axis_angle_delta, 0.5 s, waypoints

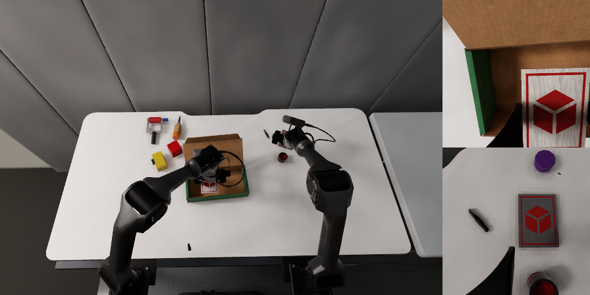R 516 -287 67, 45 -18 -88, -35 -94 1, 85. L 335 42 82, 7 7 -99, 7 -99 -7, 63. Camera -46 5 1025, 49 -1 -87, 0 -100 1

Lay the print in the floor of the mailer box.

right position: 0.8 0.2 0.1; rotation: -0.19 -0.72 0.67 2.1; gripper: 8.6
left position: 2.2 -8.7 -0.3; rotation: -0.46 -0.79 0.42 7.7; gripper: 5.7
